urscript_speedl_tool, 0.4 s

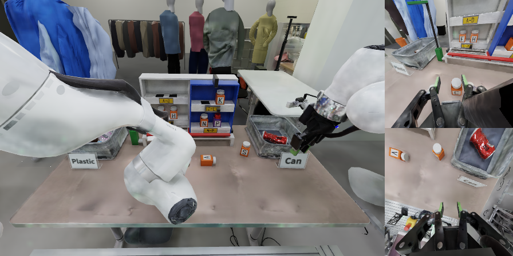R 384 381 444, -6 98 17, 93 0 36, 43. L -132 461 499, -36 33 87, 92 0 38, 63. Camera 561, 1 55 83, 100 -2 0

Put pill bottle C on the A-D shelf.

speedl(in_tool([0.000, 0.000, 0.000, 0.00, 0.00, 0.00]), a=5) # right
rq_move(132) # right
speedl(in_tool([-0.053, 0.015, -0.042, -0.11, -0.03, 0.05]), a=5) # left
rq_move(72) # left
